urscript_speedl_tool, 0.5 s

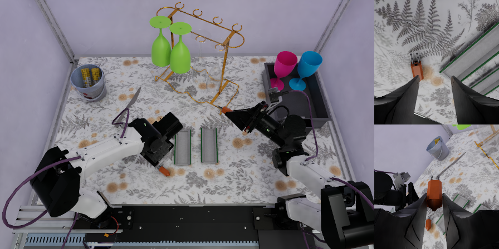R 137 718 461, -75 -9 65, 45 66 61, 20. L -100 864 379, -11 93 34, 67 -19 72, 45. Camera 945, -1 86 50, 100 1 0

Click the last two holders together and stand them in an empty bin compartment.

speedl(in_tool([0.000, 0.000, 0.000, 0.00, 0.00, 0.00]), a=5) # right
rq_move(255) # right
speedl(in_tool([-0.037, -0.006, 0.029, 0.05, -0.08, -0.04]), a=5) # left
rq_move(127) # left
